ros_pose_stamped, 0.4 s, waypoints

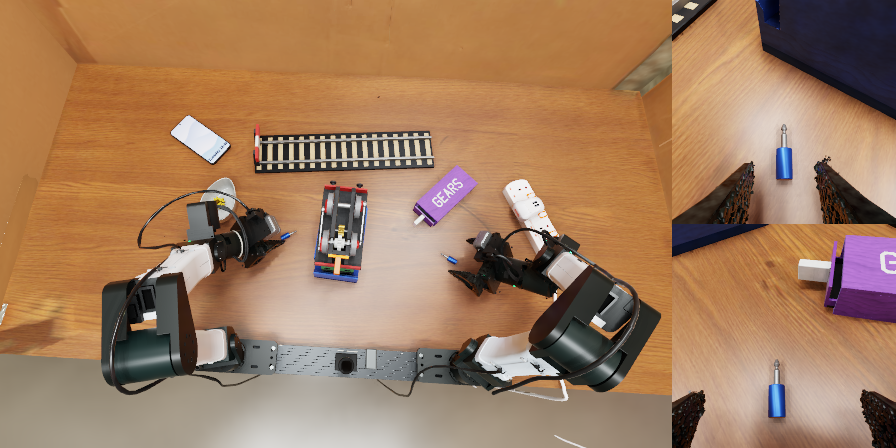R 239 -263 47, 39 69 -61, 85 -52 -5, 85. L 271 178 45, 39 -68 -62, -87 -50 0, 33. Camera 28 31 901, 31 1 -95, 5 -100 1
right_pose: {position: {x: 0.2394, y: -0.2627, z: 0.0466}, orientation: {x: -0.789, y: -0.427, z: -0.373, w: 0.236}}
right_gripper: {position: 0.0845}
left_pose: {position: {x: 0.2706, y: 0.1778, z: 0.0448}, orientation: {x: 0.778, y: -0.451, z: 0.379, w: 0.219}}
left_gripper: {position: 0.0325}

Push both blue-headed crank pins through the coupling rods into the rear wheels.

right_pose: {position: {x: 0.2308, y: -0.2630, z: 0.0447}, orientation: {x: -0.779, y: -0.447, z: -0.380, w: 0.220}}
right_gripper: {position: 0.0850}
left_pose: {position: {x: 0.2725, y: 0.1781, z: 0.0458}, orientation: {x: 0.776, y: -0.454, z: 0.381, w: 0.216}}
left_gripper: {position: 0.0340}
